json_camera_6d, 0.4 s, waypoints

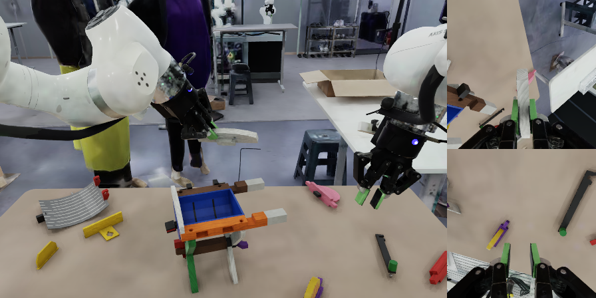R 295 104 677, -31 88 35, 95 28 13, 30. L -26 -40 772, 48 50 72, 18 -86 48, 14. Camera 567, -2 -90 -44
{"right": {"position": [0.295, 0.104, 0.677], "rotation": [-0.012, -0.371, 0.929, 0.951, 0.283, 0.125], "gripper": 0.030}, "left": {"position": [-0.026, -0.040, 0.772], "rotation": [-0.858, 0.103, 0.503, 0.178, -0.859, 0.480], "gripper": 0.014}}

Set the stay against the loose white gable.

{"right": {"position": [0.349, 0.174, 0.680], "rotation": [-0.421, -0.320, 0.849, 0.904, -0.070, 0.422], "gripper": 0.030}, "left": {"position": [-0.027, -0.039, 0.772], "rotation": [-0.857, 0.103, 0.505, 0.179, -0.859, 0.480], "gripper": 0.000}}
